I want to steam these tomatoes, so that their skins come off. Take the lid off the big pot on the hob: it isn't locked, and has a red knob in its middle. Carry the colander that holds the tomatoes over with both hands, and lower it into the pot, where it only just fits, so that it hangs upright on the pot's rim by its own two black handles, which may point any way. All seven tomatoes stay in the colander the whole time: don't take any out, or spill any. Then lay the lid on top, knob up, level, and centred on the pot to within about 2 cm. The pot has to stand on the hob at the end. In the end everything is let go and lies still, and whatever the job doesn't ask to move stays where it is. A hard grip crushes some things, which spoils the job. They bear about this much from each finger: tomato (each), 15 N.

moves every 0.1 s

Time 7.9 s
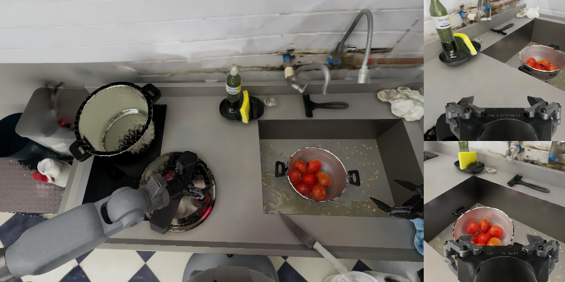C565 R621696295460560569586499550102e624638160 L481700311564560548560500420102e358628229

R512527511499492499500 L561507513495508511500
R513528511498492499488 L560507514495507511488
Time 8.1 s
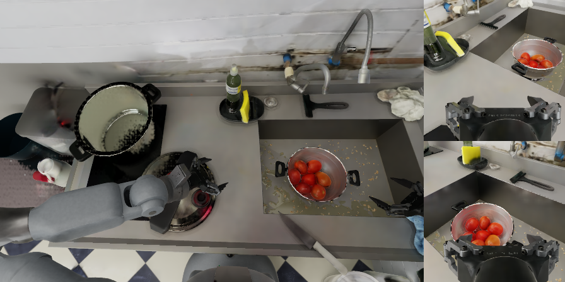C565 R623702297455561566582499557101e629637168 L498702314561569540554501416101e369620258

R513528512498492500488 L561506515495507510488
R513528511498493500491 L559510517495506510491e573471574
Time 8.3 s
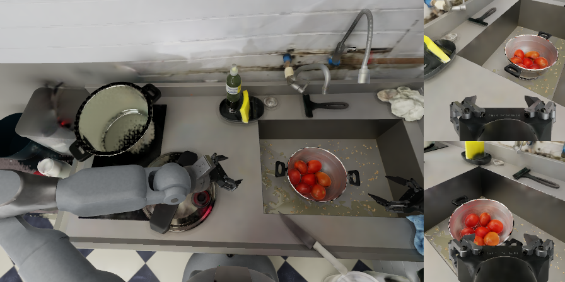C565 R625708300451561562579499562091e633636175 L511704315558575533549501413091e383614276

R513528511499493499500 L558513518495506510500e579471561
R513529511499492499500 L554518519495506510500
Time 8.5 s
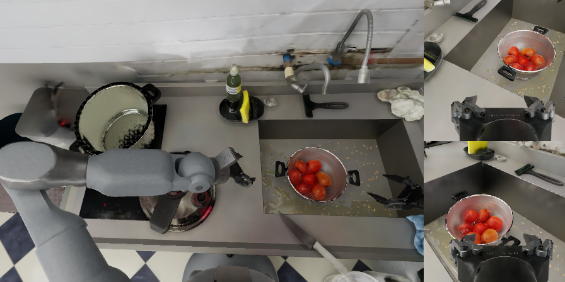C565 R627712302449561560576499565090e635635181 L520706317554579528545500411090e395609286

R514530511498492499500 L552524519495505509500
R515530511498493499500 L547532517496504508500
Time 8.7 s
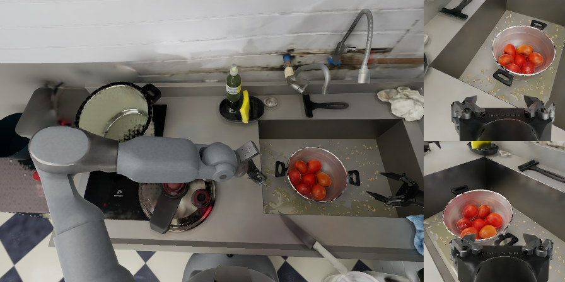C565 R629718305445561556571499571090e639632193 L533713320549585521540500408090e414609295

R515530510498493499500 L544537516496503507500e573498521
R514528506497493499500 L535537513496502506500e564498514
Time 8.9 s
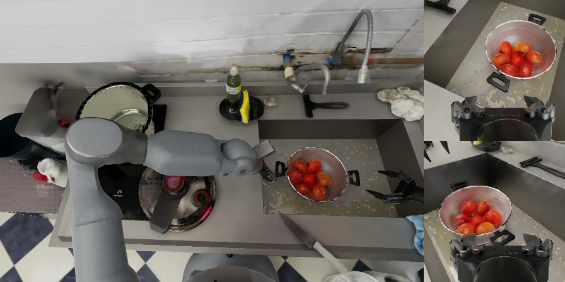C565 R632723308442561553567499574090e641630204 L542721321546587517537498407090e428609300

R513525505497494498500 L527535515499502505500
R510519503498496498500 L517530511498501503500
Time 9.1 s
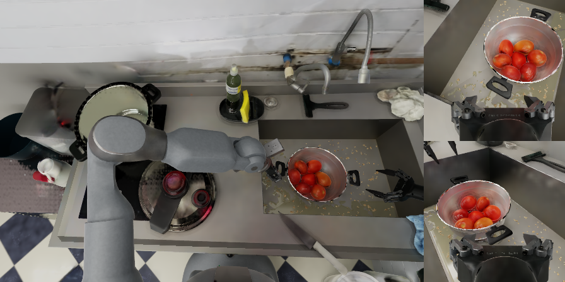C565 R633727309440562550564499577090e641629213 L547728323543589515535498406090e438611301

R507515501498497499500 L512524507498500502500
R504509500 L506512507e514503501
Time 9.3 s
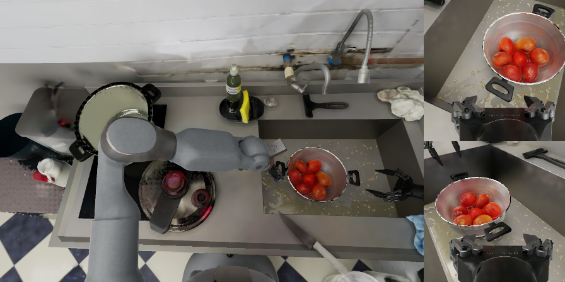C565 R634729310439563549563500578090e641629217 L549731324542590514535498406090e441614302

R502505499 L502504502e507498500
hold
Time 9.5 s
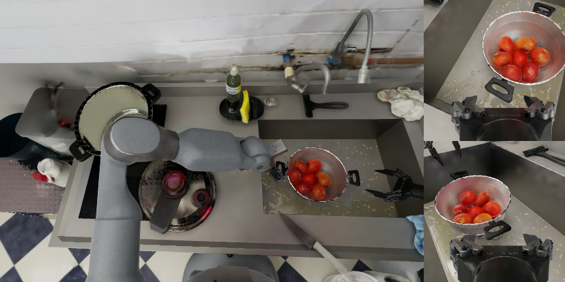C565 R635730310440563548562500578090e641629219 L550732324542590514535498406090e443613302

hold
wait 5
R496506503 L503507502
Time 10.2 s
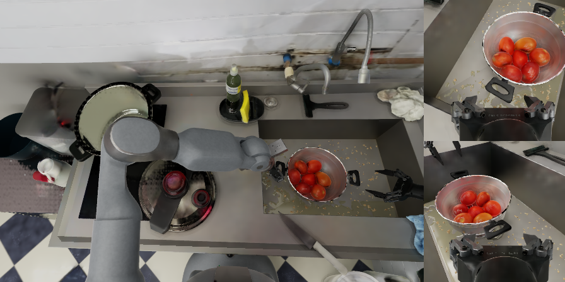C565 R635731310440563548562500578090e641629219 L550732325542590514536498407090e443614302

R492512506 L507514503
R485519510 L511524503
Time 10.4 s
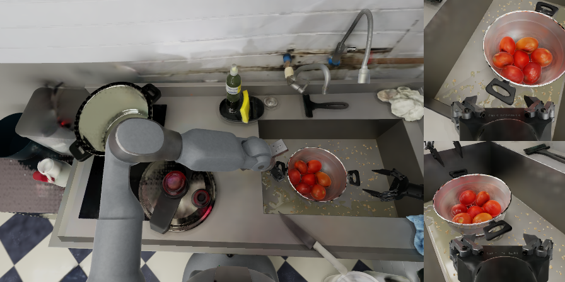C565 R633732311439563548562500578090e641629221 L551735325542590514536498407090e444615302

R481524513 L513528505500501500500
R481523512 L512528506
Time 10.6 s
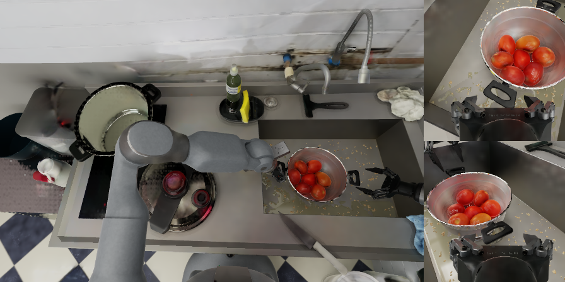C565 R629738314440563549563500578090e640630226 L554742326542590513535498406090e449620303

R482520511 L511524506
R488513508e496500520 L508517504
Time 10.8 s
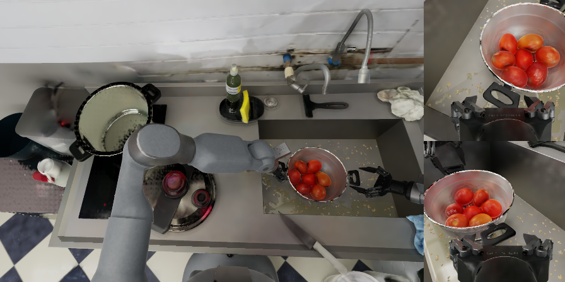C565 R626741316440563548562500578090e640631230 L556745327542590513535498406090e451623303

R492509505e496498517 L505512503
R497505502500500499460 L503506502501500501460
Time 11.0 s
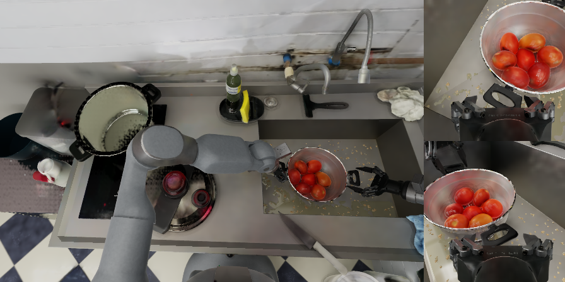C565 R624743317440564548562500578085e639630233 L557748328542590514535498406085e453625303

R499501502500500500460 L502503500500500501460
R499499502500500500460 L501502499500501500460
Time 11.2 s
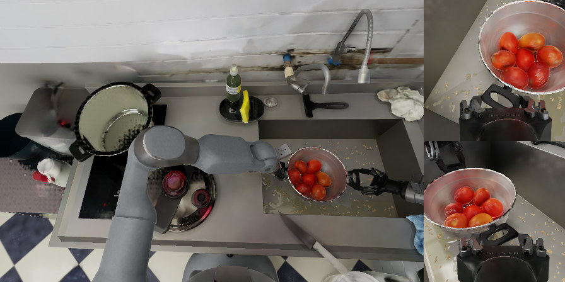C565 R624743317440564548562500578069e639630234 L558748328542590514535498406070e454625303

R500499502500500500460 L499501500500500500460
R500499501500500500460 L499501500500500500460
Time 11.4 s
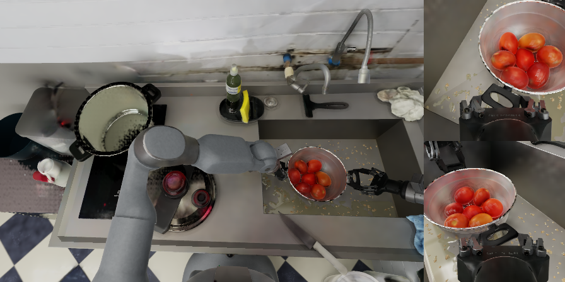C565 R624743317440564548562500578069e639630234 L558748328542590514535498406070e454625303

R499500501500500500460 L499501500500500500460
hold
R500492501 L500493500
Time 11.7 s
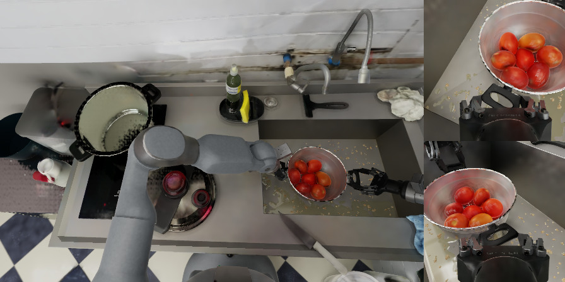C565 R624743317440564547562500578069e639630233 L558748328542590513535498406070e453625303

R500484501 L500486500
R499472502502500502490 L500473501502500498490
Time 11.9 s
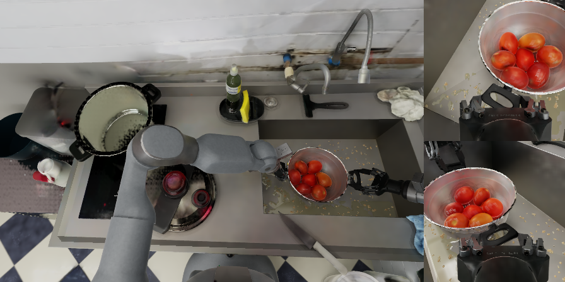C565 R624741316440565547562501579069e639629231 L557745327542590513535497406070e452624303

R499463505505500504490 L501464504503500495490
R499454505506501506490 L501456504503500493490
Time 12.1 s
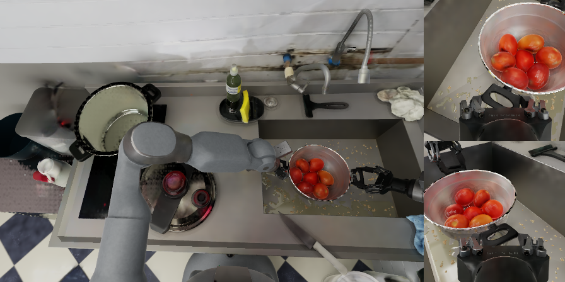C565 R624735316438562548562501579069e640628227 L557740327544589514535497406070e450621303

R500448505506501506490 L502449504504500492490
R501440506507501506490 L503441504505500491490
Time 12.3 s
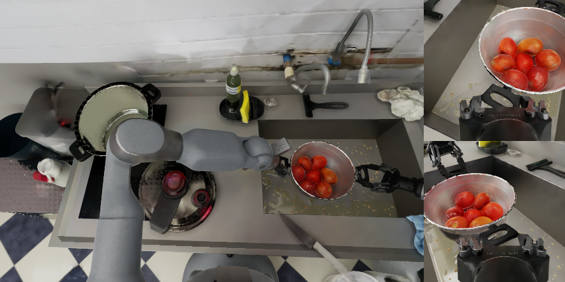C565 R624726316436559549562502579069e641627221 L557731326549586515534497406070e444616302

R500436507508500507490 L502437505505500490490
R496435507508500507490 L498436505505500489490
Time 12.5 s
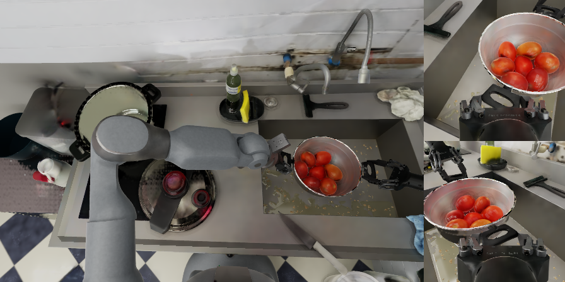C565 R624714316433554551562502579069e641627213 L558719327555582517534497406070e438611301

R493436508507500507490 L495437505505499489490e461480490
R488438509507500507490 L489439506504499490490
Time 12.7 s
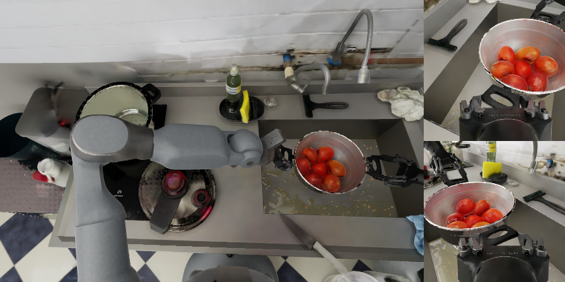C565 R622703317430549552561503579069e641629207 L556708327560577519534497406070e430607299

R485440510508500506490 L486441507505499491490
R483447509507500505490 L484448507505498492490
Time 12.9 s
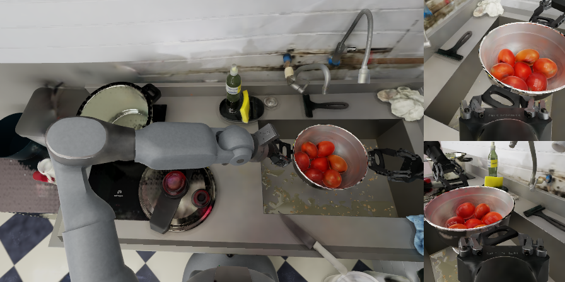C565 R618689318427542554561502580069e641632202 L552695328565573522535497406070e420603296

R483455508506500505490 L484453506504498492490
R485465507504500504490 L487461507503498494490
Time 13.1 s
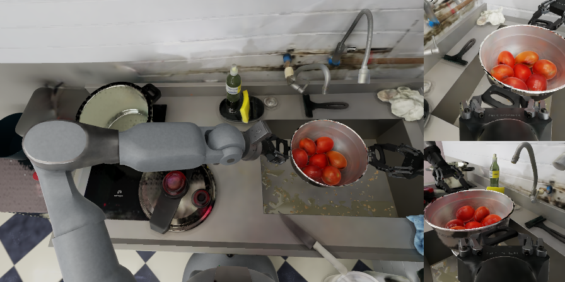C565 R614682319426539555560502580069e640633199 L548688328568570524535497407070e414600293

R488470507503500502490 L490466507502499496490
R495482504 L496477506502499497490e493486491
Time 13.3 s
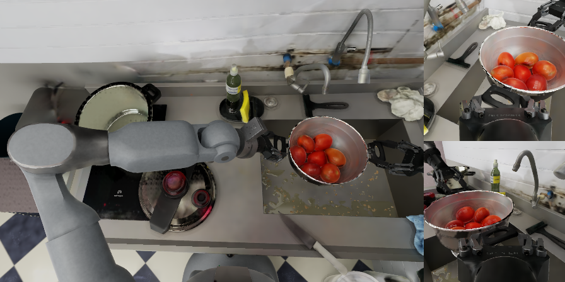C565 R612677320425538555560502580069e640634198 L546684328569569524536498407070e411599291

R499490503 L500486506e499490495
R502496502 L502491505
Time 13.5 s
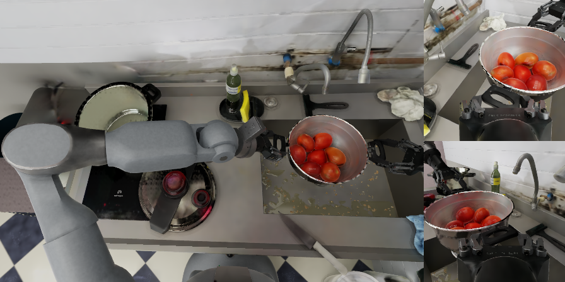C565 R611677320425537555560502580069e640634198 L546683328569568525536498407070e411597290

R502496502 L503491505
R502496502 L503491505
R502496502 L503491505
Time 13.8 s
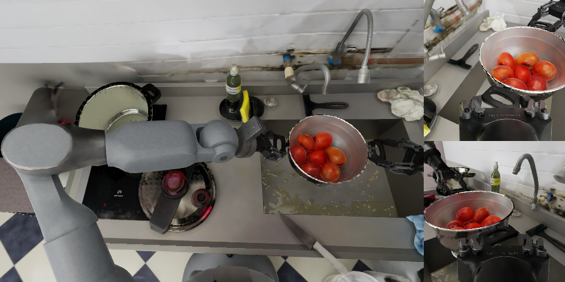C565 R611676320425537555560501580069e640634198 L546683329569568525536498407070e411597290

R502497502 L503492505
R501498501 L502494504
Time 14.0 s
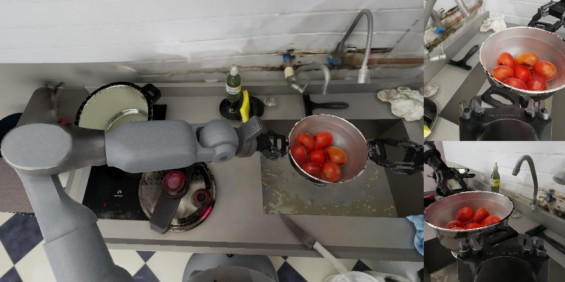C565 R612676321425537555560501580069e640634198 L546682329569568525536498407070e411597290

L502495503
L501496502
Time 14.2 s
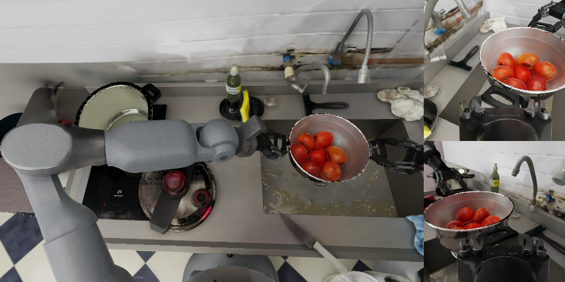C565 R612675321425536556560501580069e640634198 L546682329569568525536498407070e411597290

L501497502
L501498501
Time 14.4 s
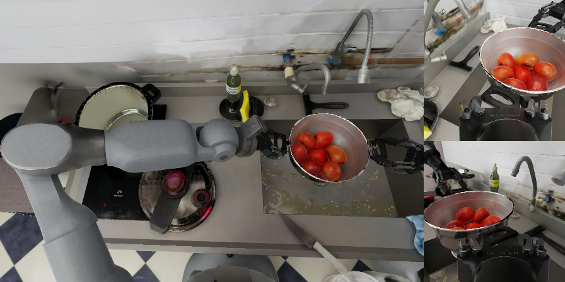C565 R612675321426536556560501580069e640634198 L546682329569567526536498407070e411597290

hold
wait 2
R491498502 L491497501
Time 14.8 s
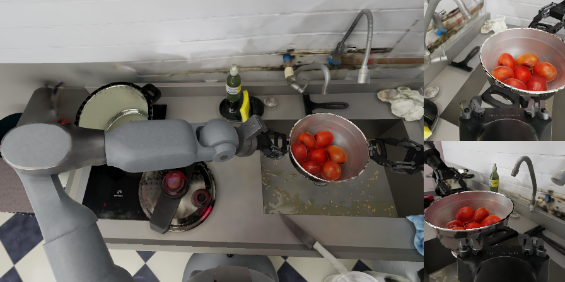C565 R611675321426537556561501580069e640634198 L546681330570567526536498407070e410596290

R482495505500498500490 L482494503500499500490
R469491508 L470492504
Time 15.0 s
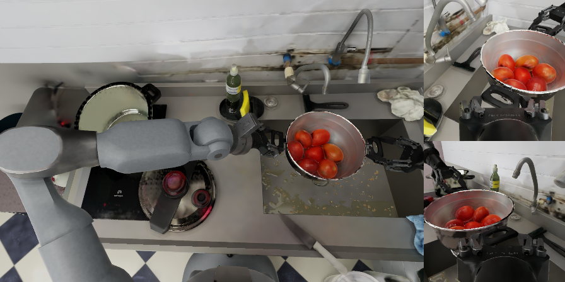C565 R608674322425536556560501580069e640634198 L542678331570566527537498407070e406596287

R462489509500497500490 L462493503500498501490
R451486511500496500490 L452491504499497501490e465491472
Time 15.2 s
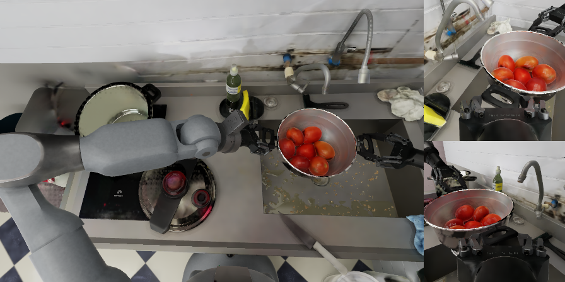C565 R599672325425537555559501581069e640634199 L534676332570566528539498408070e399595283

R445484513500495500490 L446490504499497501490e462490466
R440482515500495500490 L441488506500497502490
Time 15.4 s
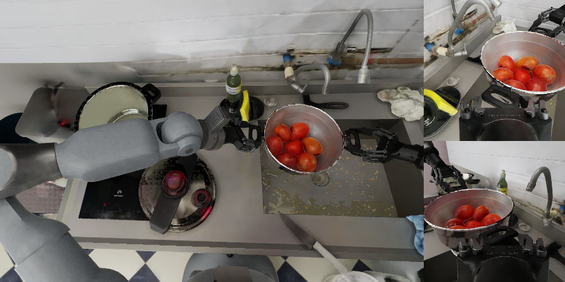C565 R591670327424536553558501582069e641632201 L525673333569566529541498409070e393593277

R438482514500495500490 L439489505500497502490
R437481514501495500490 L439490505499496501490
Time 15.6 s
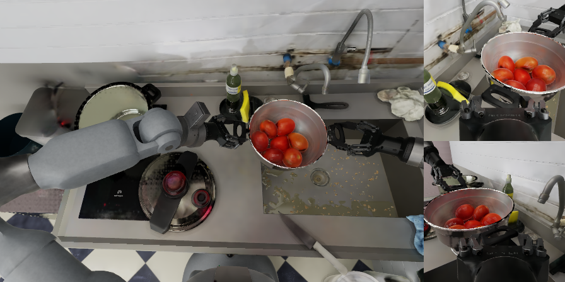C565 R576666331422537551555501584069e641629207 L510668336568566532543498410070e382595267

R437481513500495500490 L439490505499496501490
R438481514500495500490 L440490505499497501490e472503458
